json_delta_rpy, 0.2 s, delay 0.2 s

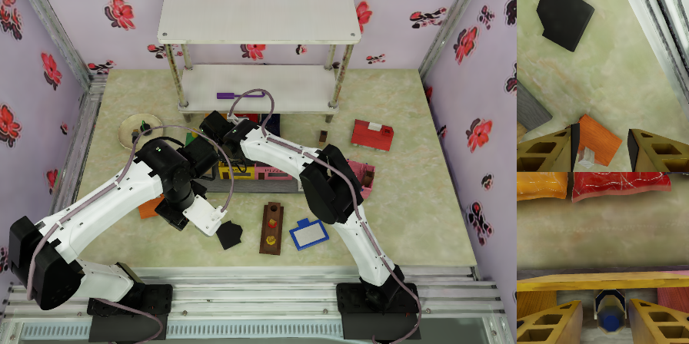R 395 46 63, 46 1 -89, -2 -100 -2, 29. L 162 154 168, 0 0 -100, -84 55 0, 34. Camera -166 -4 952, 49 -1 -87, -1 -100 0

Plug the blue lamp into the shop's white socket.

{"right": {"position": {"x": -2.9, "y": -7.3, "z": 21.5}, "rotation": {"roll": 3.5, "pitch": -0.8, "yaw": 2.1}, "grip": 0.43}, "left": {"grip": 0.36}}
